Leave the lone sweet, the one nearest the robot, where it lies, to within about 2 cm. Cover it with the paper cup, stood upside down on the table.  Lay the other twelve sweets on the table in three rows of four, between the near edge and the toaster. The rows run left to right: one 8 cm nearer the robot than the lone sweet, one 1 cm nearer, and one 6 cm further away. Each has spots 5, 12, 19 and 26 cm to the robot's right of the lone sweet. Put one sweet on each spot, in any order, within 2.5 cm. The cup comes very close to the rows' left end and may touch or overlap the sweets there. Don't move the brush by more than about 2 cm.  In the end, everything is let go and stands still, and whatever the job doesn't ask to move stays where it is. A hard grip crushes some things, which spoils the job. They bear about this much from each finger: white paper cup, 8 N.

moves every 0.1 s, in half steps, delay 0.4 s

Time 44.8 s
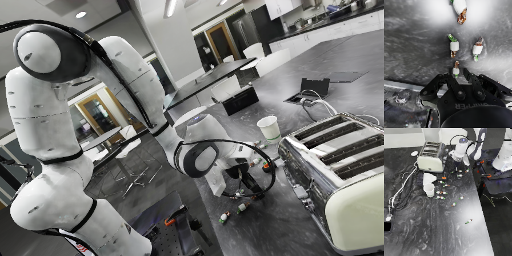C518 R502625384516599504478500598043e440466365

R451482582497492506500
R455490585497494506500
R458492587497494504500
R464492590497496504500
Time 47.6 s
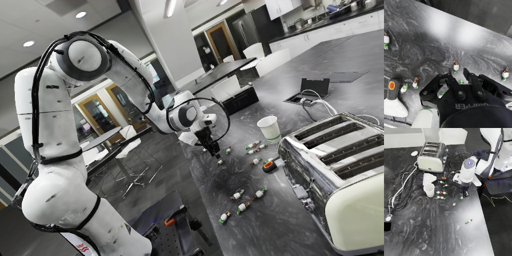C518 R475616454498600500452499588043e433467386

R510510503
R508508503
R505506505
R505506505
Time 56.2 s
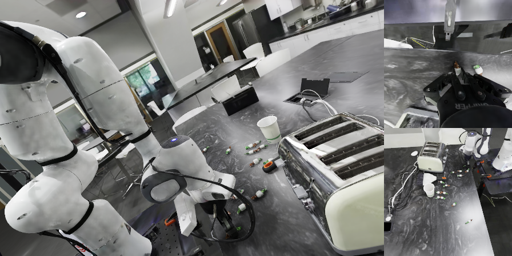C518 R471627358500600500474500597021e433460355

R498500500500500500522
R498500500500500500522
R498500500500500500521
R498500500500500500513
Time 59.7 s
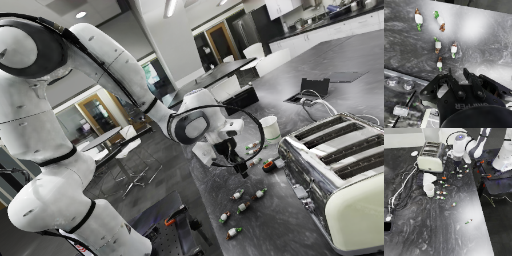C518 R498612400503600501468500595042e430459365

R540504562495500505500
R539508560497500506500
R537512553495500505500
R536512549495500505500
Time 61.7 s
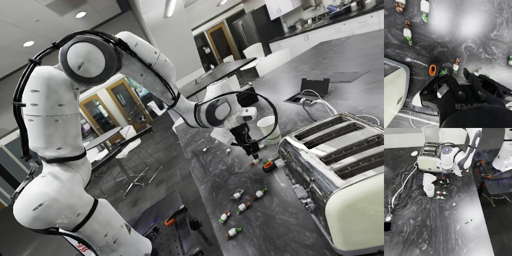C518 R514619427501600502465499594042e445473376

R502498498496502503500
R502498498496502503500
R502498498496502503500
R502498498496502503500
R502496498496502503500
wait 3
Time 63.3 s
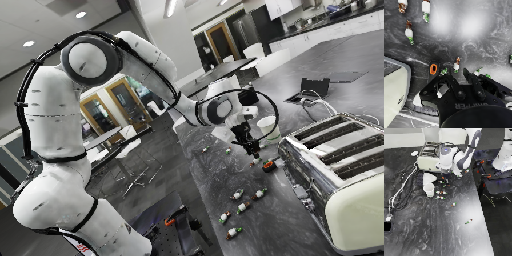C518 R514618426500600500466500594042e445473376

R507550507500508498500
R509546507
R513540506
R513526506503502496460
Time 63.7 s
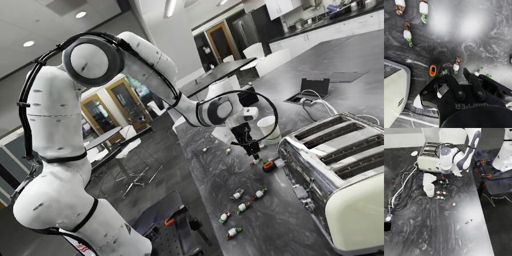C518 R514620427499600500469500595042e446474376

R514514504503502494460
R514504504503500494462
R512500504503500494471
R510500503503500494479
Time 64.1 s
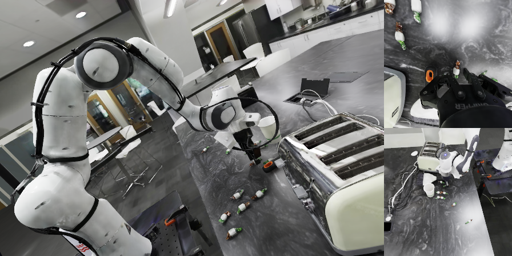C518 R513626427498600498471501596041e449478378

R510500501503500494479
R508502501503500494479
R508502501
R508502501
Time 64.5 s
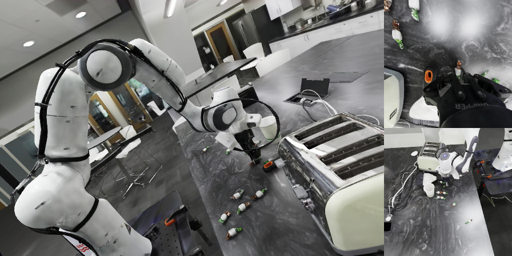C518 R514627428498600498471501596021e449479379

R508502501
R508502501
R504468497
R497434492
R480410455
R458394418
R437412393
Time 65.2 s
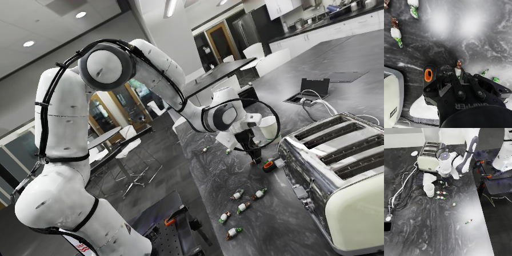C518 R515627428499600499471501596021e449479379

R427434383501500506490
R422456389501500506490
R434472421503498504490
R437480427504496503490
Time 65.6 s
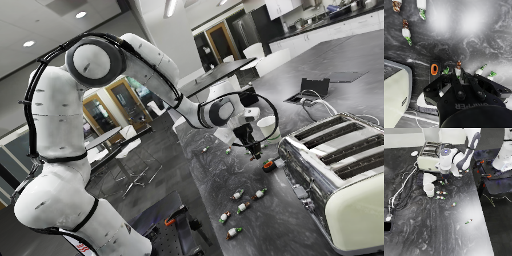C518 R516617422503600499473502596021e444473376

R439482427506496503490
R438482417506498503490
R449480429
R449480427
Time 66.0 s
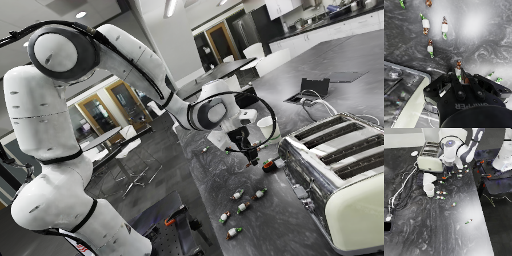C518 R510614409501600497474503596021e439466370

R447478425
R442480416
R451480431
R451480427
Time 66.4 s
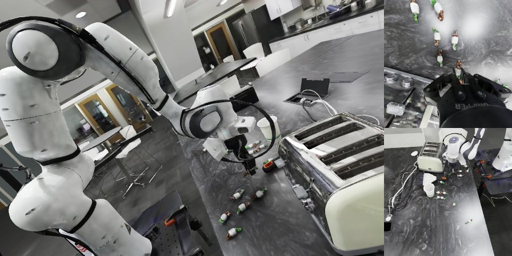C518 R504615398500600498474502597021e435462366

R449480425
R444480416
R453480431
R451480427
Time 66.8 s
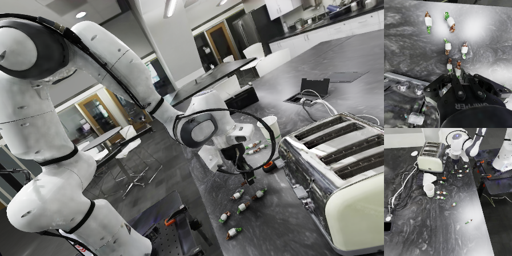C518 R498614386499600498474501597021e432459361

R452480423
R447482412
R455482428
R453482425
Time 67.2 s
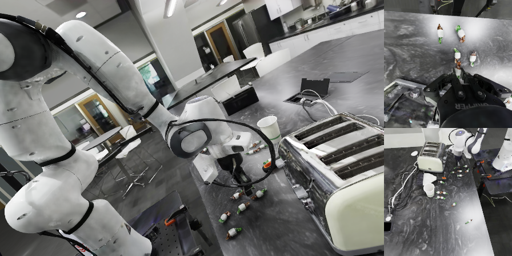C518 R494614376499600499474501597021e429457358

R454484421
R449484411
R457486426
R456494424500500498490
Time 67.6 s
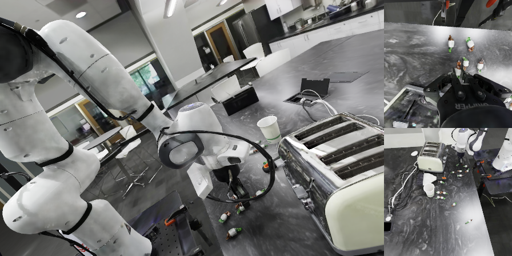C518 R488614366499600499474500597021e425456355

R456504424
R454512421
R462508437
R470520452
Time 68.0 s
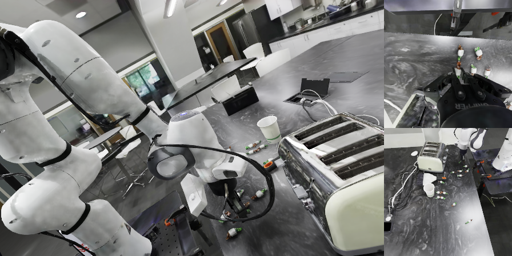C518 R483614355499600500474500597021e423454352

R478530467
R481538475
R483540478
R486534482
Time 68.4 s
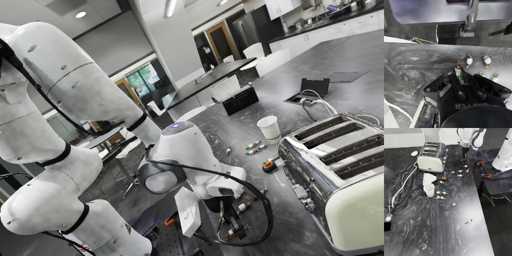C518 R479616345499600499476500597021e422454349

R491528489
R497524494500494498490
R501520496500494498490
R503520496
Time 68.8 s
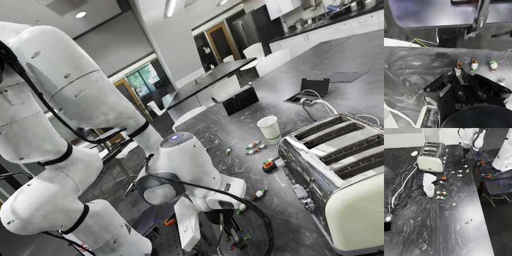C518 R476621342499600500476500597021e427457347

R503520496
R503518494
R503514494
R501508494
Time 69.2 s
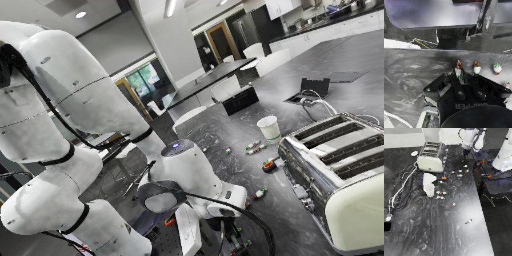C518 R475624341500600500476500597021e430459346

R501504496
R501500496
R503500496
R503498496
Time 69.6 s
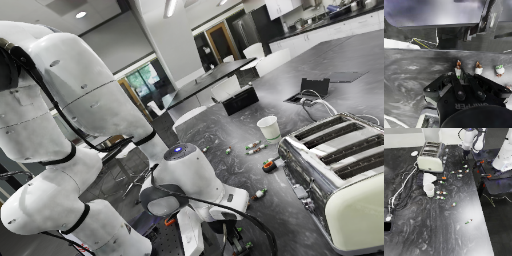C518 R475627341500600500476500597021e433461345

R501498494
R501500494
R501500494
R501500496
R501500496
R501500496
R501500496
R501500496500496500522
R501500496500496500522
R501500496500496500521
R501500496500498500513
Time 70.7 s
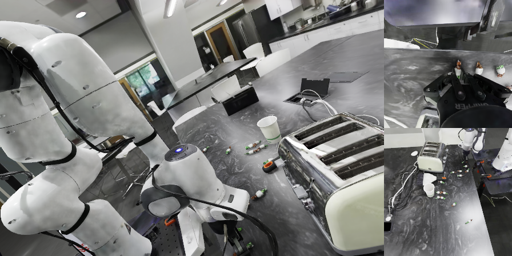C518 R476627341500600500476500597021e433461345

R499500496
hold
hold
hold
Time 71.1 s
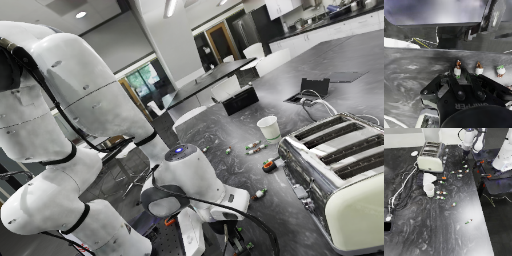C518 R476627341500600500475500597040e433461345

hold
hold
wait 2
R499466504
R501432508
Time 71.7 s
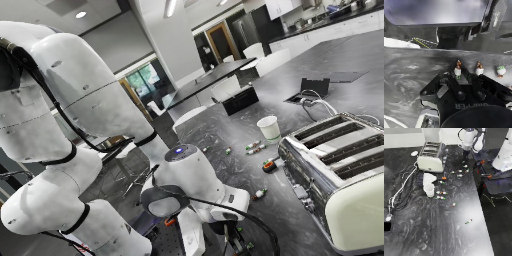C518 R476627341500600500474500597042e434461345

R504408547500494500500
R502392581500488502500
R495410600498486502500
R488434605498486502500
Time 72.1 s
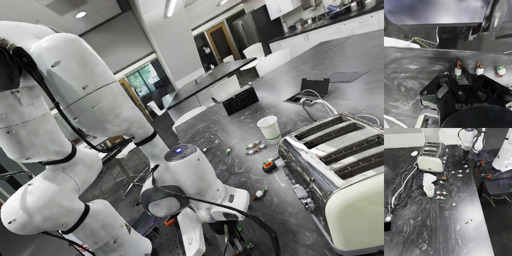C518 R476626341500600500474500597042e432460346

R485458599497488504500
R482476574497494504500
R486484575497496506500
R492488580497496504500
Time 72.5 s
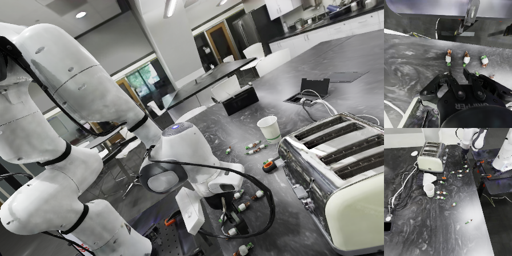C518 R480616352502600501467500594042e423455350

R496488592497494504500
R498488576497496504500
R500490581497494506500
R503492583497494506500
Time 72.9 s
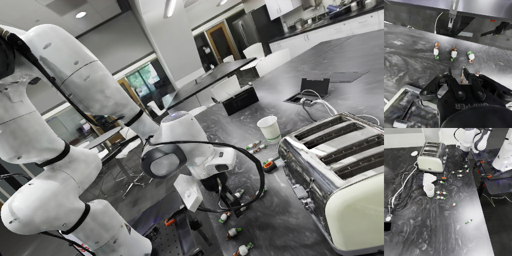C518 R480613366502600501460500592042e420453355

R504494593497492506500
R502498577497496506500
R502500581497496506500
R503500583497494506500
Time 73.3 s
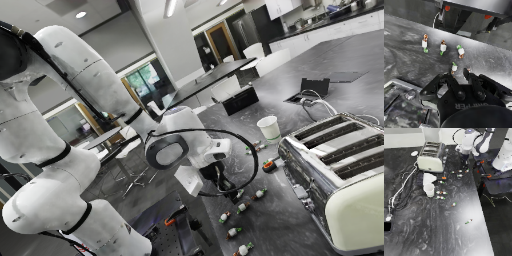C518 R480612376502600501455500590042e420453358

R506500596497492506500
R504500579497494506500
R503500583495494505500
R503502585495494505500
